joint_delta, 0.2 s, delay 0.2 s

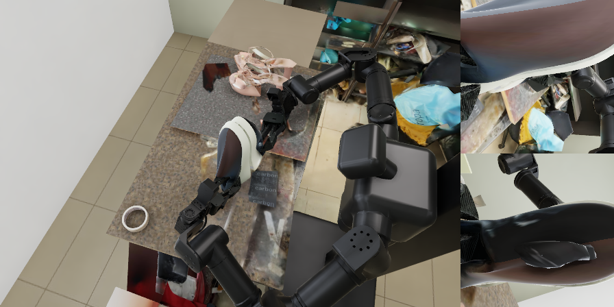R joints 114 -99 -102 -125 -92 3 37, 378 -61 175, 14 99 -5, 93 -15 -35, 14. L joints -60 49 -40 -94 45 19 -86, 428 84 191, -29 -89 -34, -93 34 -10, 22. Camera 297 515 1101, 17 -49 -86, -94 -33 0

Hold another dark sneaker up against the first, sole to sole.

R499487499505502497499486 L482506470500516490512478
